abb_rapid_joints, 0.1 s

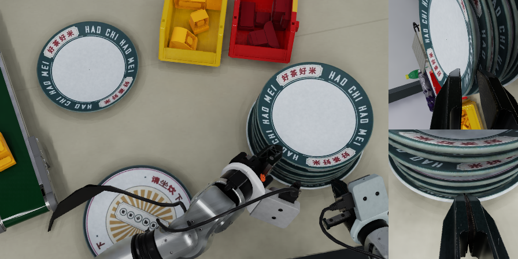R joints 2 -34 -31 -24 21 52 38, 289 -265 50, 85 24 -47, 28 -96 0, 0. L joints -64 3 -51 2 54 22 -53, 329 -158 124, 55 -66 -51, -33 39 -86, 16. Camera 79 -9 914, 36 -3 -93, -10 -100 0
T_ROB_R: MoveAbsJ [2.4,-34.2,-31.3,-23.9,20.8,52.4,38.2], vmax, fine, tool0;
T_ROB_R: g_MoveTo 0.0;
T_ROB_L: MoveAbsJ [-64.2,2.6,-51.3,2.2,53.6,21.7,-52.6], vmax, fine, tool0;
T_ROB_L: g_MoveTo 16.1;

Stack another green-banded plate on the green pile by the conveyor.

T_ROB_R: MoveAbsJ [2.3,-34.1,-31.1,-23.6,21.1,53.1,38.3], vmax, fine, tool0;
T_ROB_R: g_MoveTo 0.1;
T_ROB_L: MoveAbsJ [-64.6,1.9,-51.6,4.8,53.0,20.5,-51.4], vmax, fine, tool0;
T_ROB_L: g_MoveTo 16.2;
